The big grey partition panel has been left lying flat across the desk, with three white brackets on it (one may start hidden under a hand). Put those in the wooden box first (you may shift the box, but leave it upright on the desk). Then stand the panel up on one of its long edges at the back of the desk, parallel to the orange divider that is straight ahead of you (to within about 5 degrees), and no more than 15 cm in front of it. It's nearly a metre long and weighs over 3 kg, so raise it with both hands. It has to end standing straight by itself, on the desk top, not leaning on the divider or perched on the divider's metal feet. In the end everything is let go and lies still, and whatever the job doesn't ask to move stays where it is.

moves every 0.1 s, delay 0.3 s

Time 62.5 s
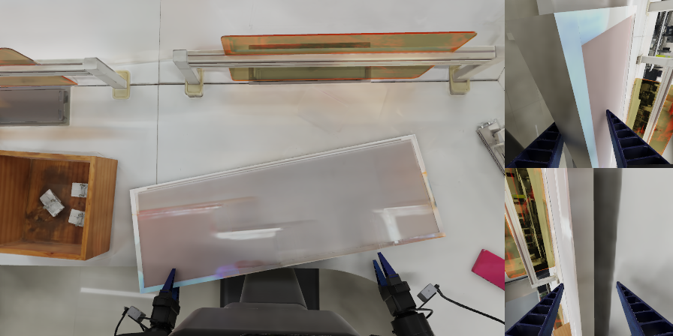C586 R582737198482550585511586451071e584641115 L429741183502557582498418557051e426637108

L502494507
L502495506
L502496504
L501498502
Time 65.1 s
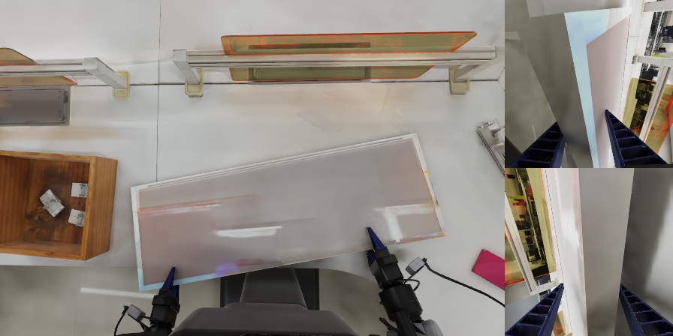C586 R576740215483550585510587451057e586649120 L429740184502555584497416555048e426637107

R500501499500500500460
R500501499500500500460
hold
hold
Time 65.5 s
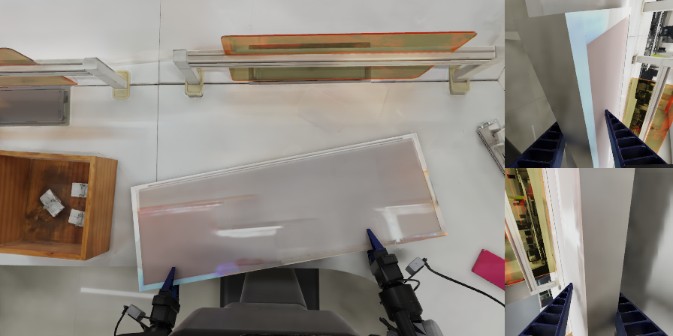C586 R576740215483550585510587451047e586649120 L429739184502554584497416555048e426637107

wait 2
R500498502 L500500504
R500496505499501500490 L499499509
R500496508 L499499515499501500490
R499496509499501500490 L498500517
R499496510500502500490 L498500520500501500490
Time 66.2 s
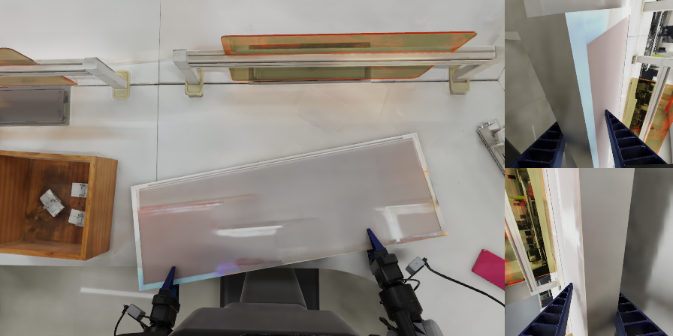C586 R576740216483550585510587451047e586649120 L429739185502555584497416555048e426637108

R499496511 L497500521500501500490
R499496513500502501490 L497499523499502500490
R499495514499502500490 L497498525
R499494515498502500490 L497497527499502500490
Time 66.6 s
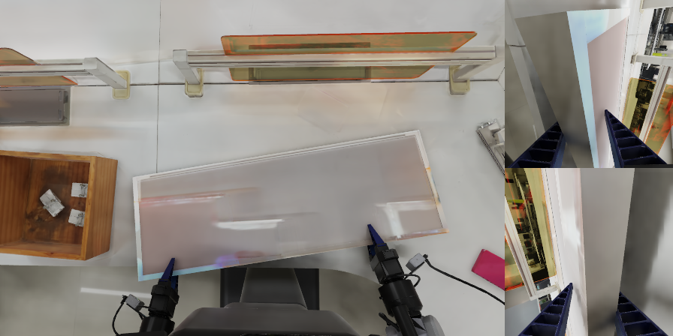C586 R576739220486551585509586449047e587649120 L428738194504555584498416555047e424639109

R499493515498502500490 L497496527
R498492516498502500490 L496495528498502500490
R498492516498502500490 L496495529
R498490517498502500490 L496493531498502500490
